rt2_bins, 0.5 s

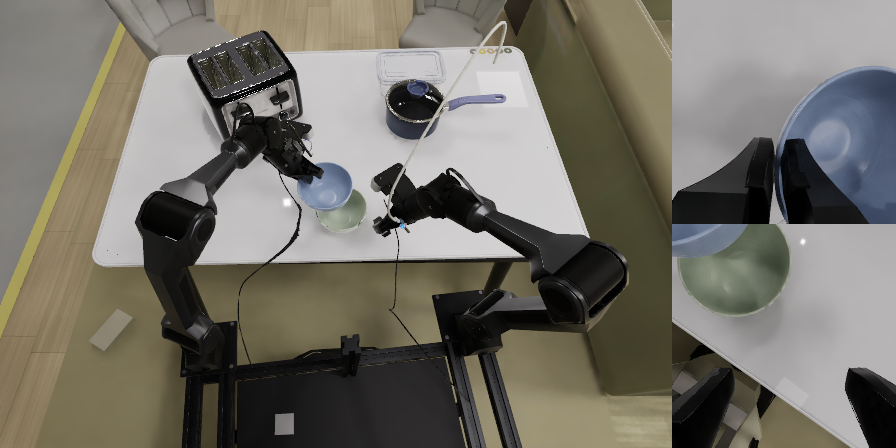R 239 -137 133, 33 21 -92, 55 -83 0, 81. L 361 70 130, 14 -31 -94, -51 -83 20, 4. Camera -184 8 910, 47 -1 -88, -5 -100 -2

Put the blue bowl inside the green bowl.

0 128 128 128 128 128 128 1 123 114 127 130 129 125 255
